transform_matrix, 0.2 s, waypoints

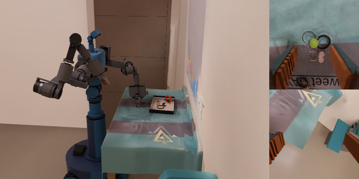R 217 -487 382, 57 0 -82, 48 -81 33, 68. L 364 33 34, 10 0 -100, -99 10 -10, 35. Camera 517 -1776 818, -10 93 -34, 99 10 0
right matrix: 0.669 0.480 0.567 0.217 0.583 -0.813 0.000 -0.487 0.461 0.330 -0.824 0.382; gripper: 0.068
left matrix: -0.098 -0.990 0.097 0.364 -0.995 0.099 0.003 0.033 -0.012 -0.096 -0.995 0.034; gripper: 0.035

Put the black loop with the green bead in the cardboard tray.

right matrix: 0.669 0.480 0.567 0.217 0.583 -0.812 0.000 -0.487 0.461 0.330 -0.824 0.382
left matrix: -0.097 -0.991 0.095 0.356 -0.995 0.098 0.003 0.028 -0.012 -0.094 -0.995 0.031
